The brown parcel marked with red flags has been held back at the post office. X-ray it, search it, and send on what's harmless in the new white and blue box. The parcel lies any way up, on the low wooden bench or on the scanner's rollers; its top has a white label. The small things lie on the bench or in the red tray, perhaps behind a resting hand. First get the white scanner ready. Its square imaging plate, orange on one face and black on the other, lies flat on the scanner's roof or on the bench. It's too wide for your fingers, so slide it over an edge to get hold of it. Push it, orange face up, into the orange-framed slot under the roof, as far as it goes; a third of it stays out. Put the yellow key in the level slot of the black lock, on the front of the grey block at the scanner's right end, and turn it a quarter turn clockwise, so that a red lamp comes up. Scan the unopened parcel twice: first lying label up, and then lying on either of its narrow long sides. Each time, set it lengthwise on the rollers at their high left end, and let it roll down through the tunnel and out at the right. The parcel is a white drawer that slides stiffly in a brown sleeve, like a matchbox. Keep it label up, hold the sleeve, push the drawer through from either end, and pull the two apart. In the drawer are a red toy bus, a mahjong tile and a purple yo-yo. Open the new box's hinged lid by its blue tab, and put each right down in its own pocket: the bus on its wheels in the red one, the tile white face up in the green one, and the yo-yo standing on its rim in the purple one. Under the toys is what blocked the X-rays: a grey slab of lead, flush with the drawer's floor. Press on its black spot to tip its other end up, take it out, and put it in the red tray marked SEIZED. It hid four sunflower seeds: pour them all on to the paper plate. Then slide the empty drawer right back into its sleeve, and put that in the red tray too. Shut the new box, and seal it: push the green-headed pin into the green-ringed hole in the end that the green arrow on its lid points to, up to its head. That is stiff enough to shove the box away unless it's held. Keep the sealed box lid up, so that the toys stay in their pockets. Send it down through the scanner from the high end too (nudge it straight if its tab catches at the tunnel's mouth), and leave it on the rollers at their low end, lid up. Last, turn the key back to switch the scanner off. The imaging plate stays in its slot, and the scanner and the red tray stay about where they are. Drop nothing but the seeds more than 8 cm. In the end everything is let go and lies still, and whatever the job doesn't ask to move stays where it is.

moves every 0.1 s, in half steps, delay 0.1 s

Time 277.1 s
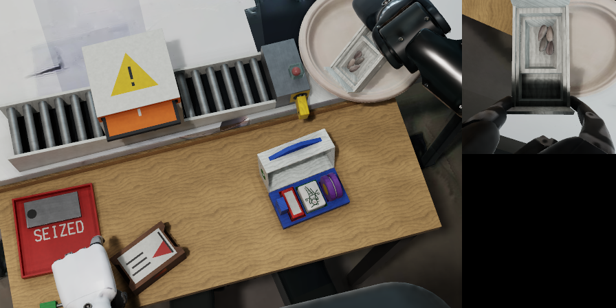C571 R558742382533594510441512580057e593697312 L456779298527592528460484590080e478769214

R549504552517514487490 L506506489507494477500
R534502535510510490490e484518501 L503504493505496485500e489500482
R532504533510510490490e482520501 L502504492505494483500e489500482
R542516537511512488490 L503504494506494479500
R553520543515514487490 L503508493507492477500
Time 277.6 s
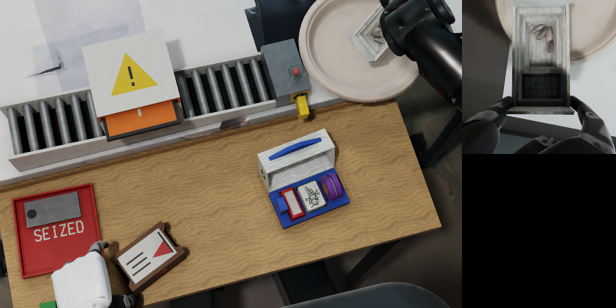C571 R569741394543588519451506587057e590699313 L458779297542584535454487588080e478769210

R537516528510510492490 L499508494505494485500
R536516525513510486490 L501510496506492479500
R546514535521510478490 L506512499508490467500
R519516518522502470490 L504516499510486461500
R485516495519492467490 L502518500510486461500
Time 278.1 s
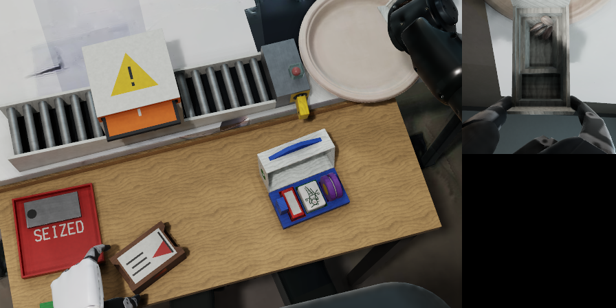C571 R580742402559576528459498591057e586703313 L459780297557569544446492583080e480769208

R460518484514486468490 L501518504509486465500
R465516483514486468490e494554487 L499518506508488469500
R469518482517488467490e493560484 L500512502506492481500
R466538475512488468490 L498506498501496494500
R464538475510486467490
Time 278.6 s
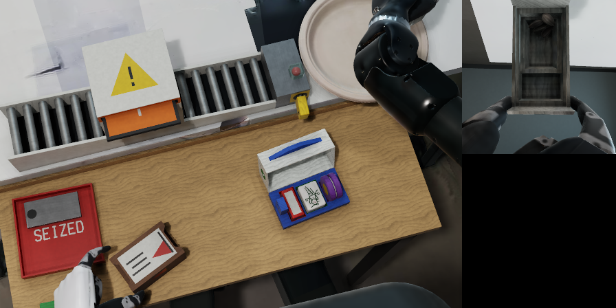C571 R573741401572552545449496586057e584710311 L459783298566554552438499579080e482768207

R461522478512486468490
R465514479515488466490e485548483
R463514479515488466490e485550481
R464530475510488467490
R464530475509488465490
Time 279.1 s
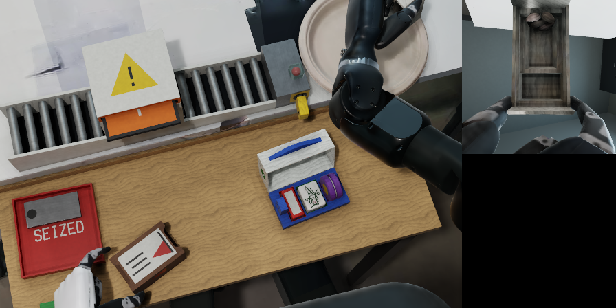C571 R565742397578521559439501579057e581719309 L459784297566554552438499579080e483768207

R466524477511488465490
R467518479513488466490e486546479
R480516486508494479490e492542478
R485532483501496484490
R485528485504494478490
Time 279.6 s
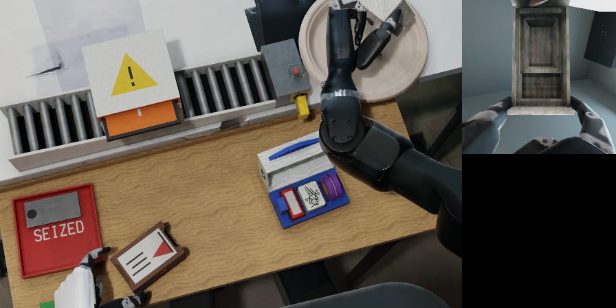C571 R558745393574495567433511574057e578727305 L459784297566554552438499579080e483768207

R482518486506494479490
R488516489505496487490e493530482
R488512489504496489490e496532481
R490524488501496486490
R489526486501496482490
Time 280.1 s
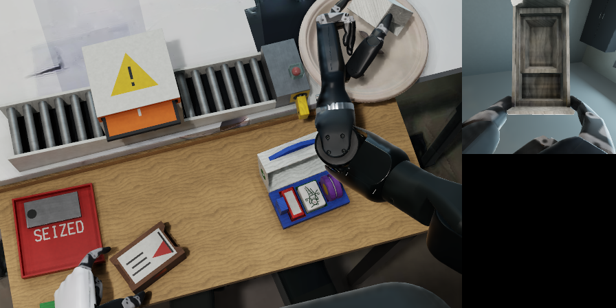C571 R555745392569482570432515572057e577731303 L459784297566554552438499579080e483768207

R488518489503496482490
R489512492504496489490
R493510493
R495506495
R496504497
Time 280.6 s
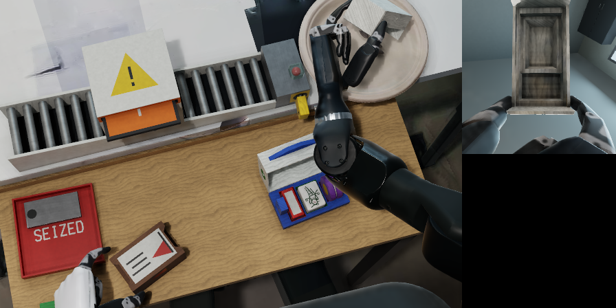C571 R553748390566474571432520571057e575733301 L459784297566554553438499579080e483768207

R496504497
R496504497
R496504497
hold
hold
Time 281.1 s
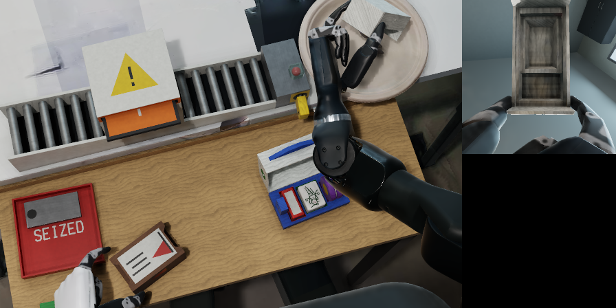C571 R553748390566474571432520570057e575733301 L459784297566554553438499579080e482768207

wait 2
R513492507493506515490 L512510511495510495500
R526486513488510528490 L526518521491518492500
R533480519487512536490 L528522526493514497500
R541476522487514536490 L526516525
R537476521487514534490e513492505 L516510513
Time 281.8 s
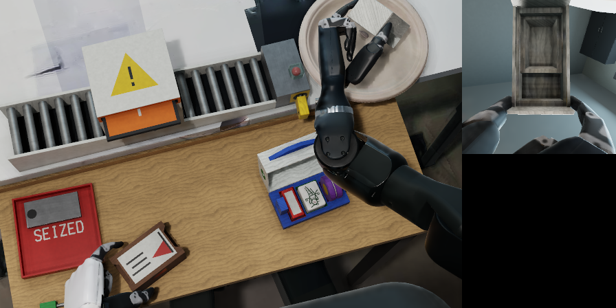C571 R557749391573494568433514573057e577732302 L463787300571553546444504583080e481769209

R535478521487514534490e510496502 L507504505
R533490517487512534490 L500500502500500500460
R533496517485512534490 L498502502500500500460
R537492517485514534490 L500502502500500502460
R537486519485514534490 L500502502500500502460
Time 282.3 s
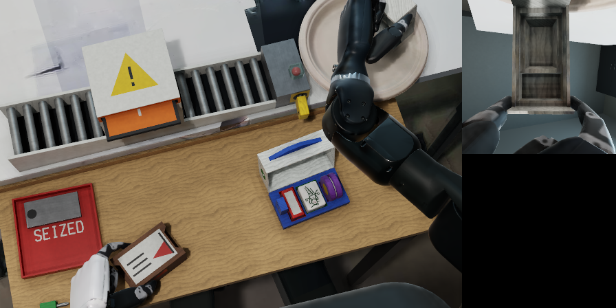C571 R565748395578529556441503581057e579730303 L465788301572553545444505583065e482769210

R525480517488508528490 L500500502500500500460
R515478515491506525490 L498500500500500500460
R492466511488498528490e505484507
R468452506488490532490e506480509
R449446498489484537490 L500496502
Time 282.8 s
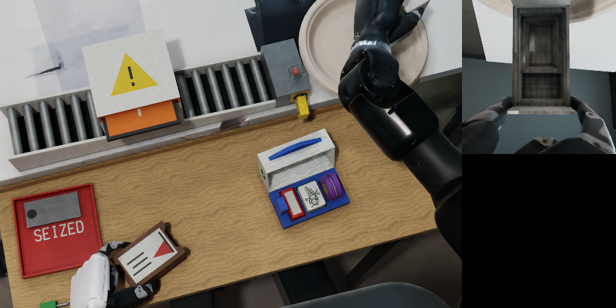C571 R566745398567556549442498581057e580726306 L465788301572553545444505583065e482769211

R447448492487484534490 L502492502
R448454482488486532490 L500492522500490500490
R442460474485486534490 L501496539500482500490
R439472468484486531490 L505494540502484498490
R440478464484486528490 L509494528502490498490
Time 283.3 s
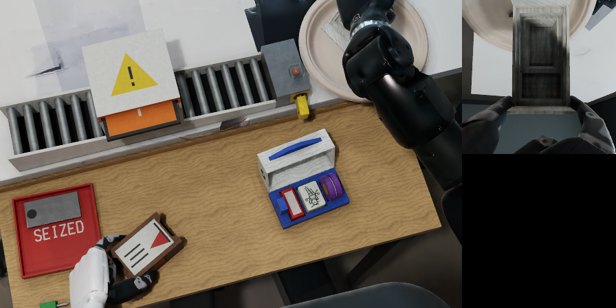C571 R552738392541579546434491575057e581723307 L464787306567554551438504578064e485769214

R453484471490490520490 L503498517500494498490
R450492466488490518490 L502500511
R443502456486490520490 L501504506
R440504454486488520490 L499506504e511498504
R440512452484488519490e493508497 L500504502e511498504
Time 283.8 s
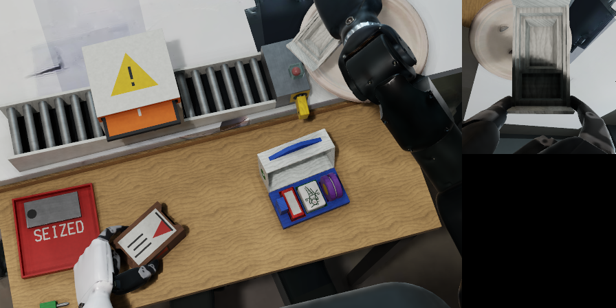C571 R539735383523589539430487570057e579724307 L465788309567553552436505577064e487768217

R442518450482490517490e493510495
R446516451485492515490
R460512464489494512490
R457520459488494510490
R454526452486496511490
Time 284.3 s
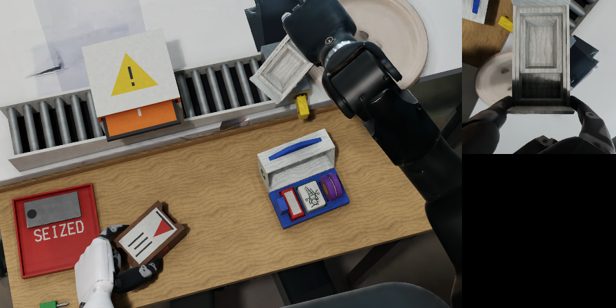C571 R528740373511595529428487568057e576727305 L465788309566553553436504576064e488768218

R443530446485494513490
R457524459488494510490e495510495
R461528460488496508490e497508495
R463530460489498506490
R458534455486498508490
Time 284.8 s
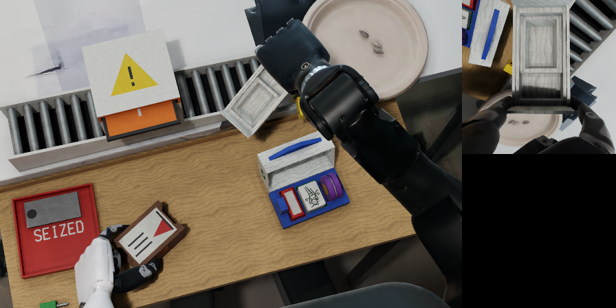C571 R518746363503598520428488568057e572731303 L465788309566553553436504576064e488768218

R463532460489496506490
R463536460489498506490
R461544458487500506490
R455554450485498505490
R465542461487498504490
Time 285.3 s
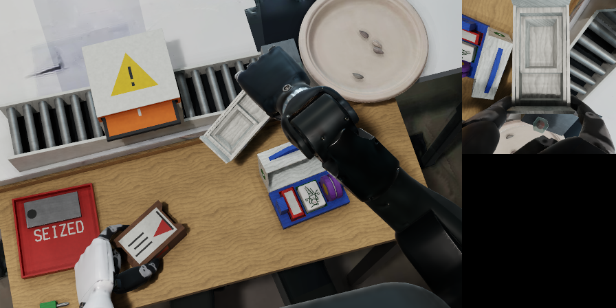C571 R510754355498599512428491569057e568735299 L465788309566553553436504576064e488768218

R470546468487500502490
R471554470487502502490
R466564465485502503490
R473550470489502502490
R478550477489502502490e471524470
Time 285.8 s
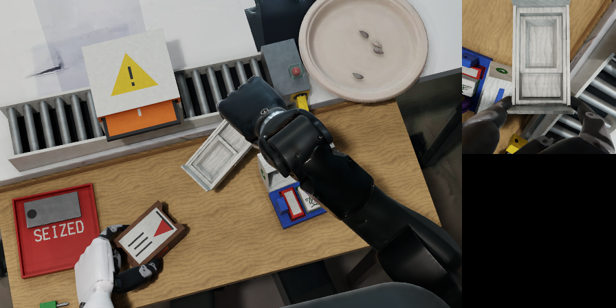C571 R503767348497600501429498571057e562741294 L465788309566553553436504576064e488768218

R481552484489502502490e471522472
R479556480487500502490
R481546482489500502490
R486532489493502503490
R491520492
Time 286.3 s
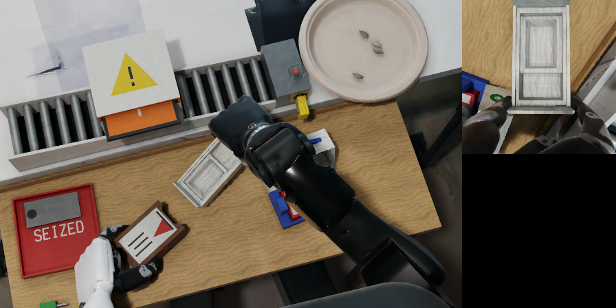C571 R500778345497600494430502572057e558745289 L465788309566553553436504576064e488768218

R490514490
R490510488
R492506490498500502490e485508485
R492504490e483508484
R487504481
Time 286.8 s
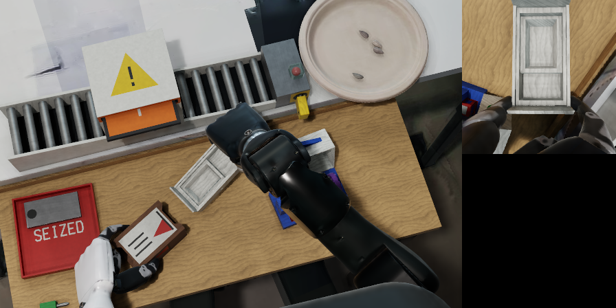C571 R499780344496600494432502573057e556746287 L465788309566553553436504576064e488768218

R486504477
R489502482
R492500488
R497500495
R498500498
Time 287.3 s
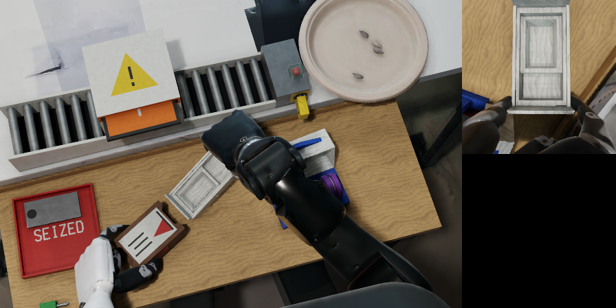C571 R497781341496600493431502572057e554747285 L465788309566553553436504576064e488768218

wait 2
R497498493
R496500489498500498490
R494500487
R493500484498500498490
R490500486
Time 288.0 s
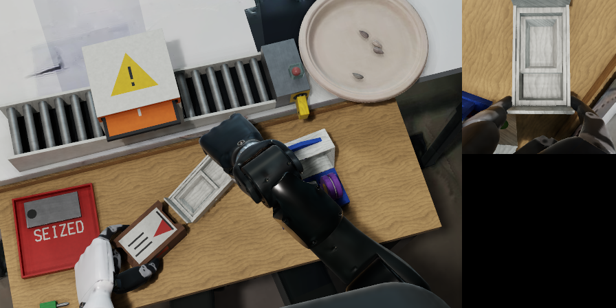C571 R497781339497600492431504573057e553748284 L465788309566553553436504576064e488768218

R488500488
R490500490
R488498488e485506485
R488500488e483506484
R483500482
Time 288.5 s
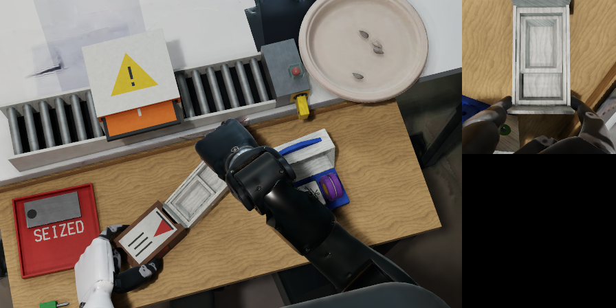C571 R494781337498600493432504573057e551748283 L465788309566553553436504576064e488768218

R485500485
R489502486498500502490
R490502488
R492506488493500505490
R492510490490500508490
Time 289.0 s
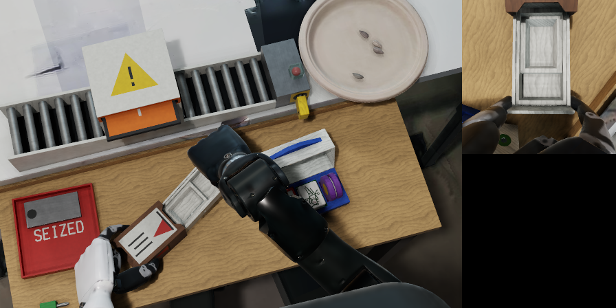C571 R492781334497600492431504573057e549749281 L465788309566553553436505576064e488768218

R492510490490500510490
R492512490492498511490
R492512490490498510490
R493512493490500508490
R493512493490500508490
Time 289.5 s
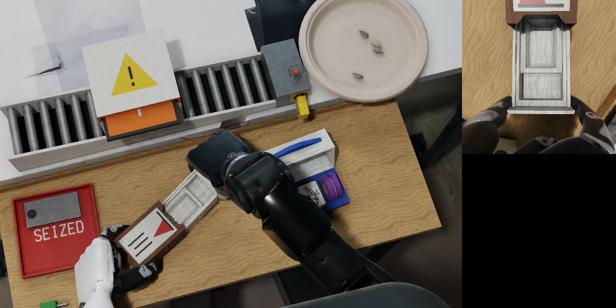C571 R491784333489598484432504573057e550750280 L465788309566553553436505576064e488768218

R492512490490498510490
R493510493492498509490
R492510490492498509490
R490510488492500509490
R492510488493500507490
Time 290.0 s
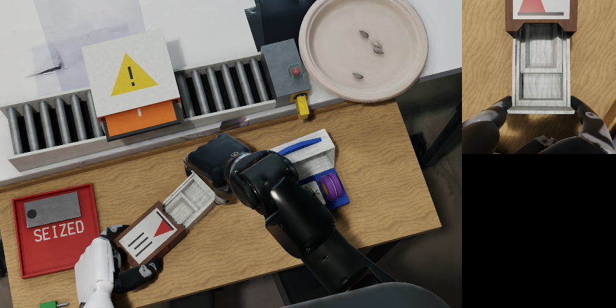C571 R489786332483596478431504572057e550750280 L465788309567553553436505576064e488768218

R488508488493498507490
R488508488495498507490
R488506488495498505490
R488506488495500505490
R487506485495500507490
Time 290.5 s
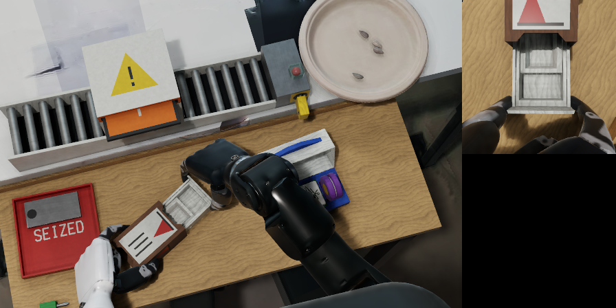C571 R487788330479594474431504572057e549751278 L465788309567553553436505577064e488768218

R489506486495498505490
R488506488495498505490e504500501
R486504487495498503490e504500503
R490502490
R490500488497500504490
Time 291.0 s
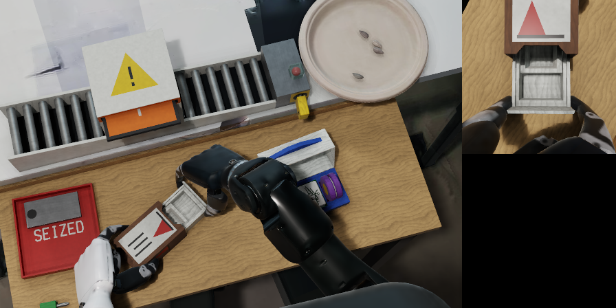C571 R485789328475593472431504573057e549751278 L465788309566553553436505576064e488768218

R487502485
R485502483
R483502482
R483502482
R485502483498498502490
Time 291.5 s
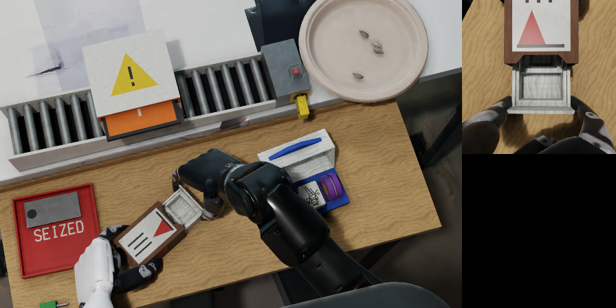C571 R483789326475592471432504573057e548751277 L465788309566553553436505576064e488768218

R485502483
R483502482
R485502485497498504490
R488502488
R494500491
